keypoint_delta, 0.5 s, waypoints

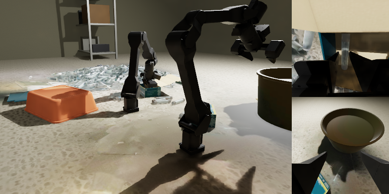R 454 100 866, 64 65 40, 53 0 -85, 86. L 9 364 1432, -8 98 19, 32 21 -92, 27. Camera 389, 0 28 96, 100 0 0

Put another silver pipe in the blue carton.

L520462476501501495498499504
